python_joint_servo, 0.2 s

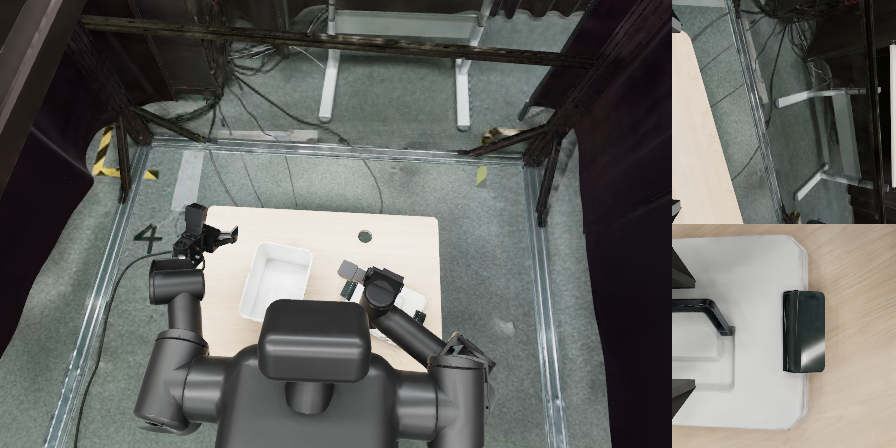R joints -13 -23 55 -100 52 76 71, 302 -145 66, 1 -1 -100, 93 -38 1, 67. L joints 8 11 15 -114 -9 44 -36, 464 328 211, 78 -21 -58, -27 -96 -1, 107. Camera -14 -37 1379, 39 3 -92, 7 -100 0
right.servo_j([-0.226, -0.397, 0.962, -1.745, 0.903, 1.331, 1.238])
right.gripper.move(0.067)
left.servo_j([0.132, 0.183, 0.267, -1.984, -0.152, 0.771, -0.635])
left.gripper.move(0.107)

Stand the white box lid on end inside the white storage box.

right.servo_j([-0.208, -0.385, 0.943, -1.733, 0.929, 1.314, 1.254])
right.gripper.move(0.026)
